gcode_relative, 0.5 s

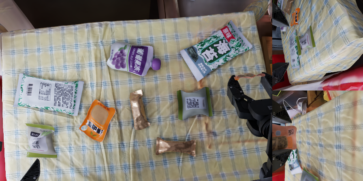R 317 -217 53, 71 1 -70, 0 100 1, 60. L 206 271 82, 63 -37 -68, 50 86 0, 79. Camera 154 38 923, 19 -2 -98, -10 -99 0

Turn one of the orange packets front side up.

T1 G91 G1 X1.6 Y0.6 Z-9.4 A-0.4 B-0.1 C0.1 S57.7
T2 G91 G1 X0.0 Y0.0 Z0.0 A0.0 B0.0 C0.0 S80.3
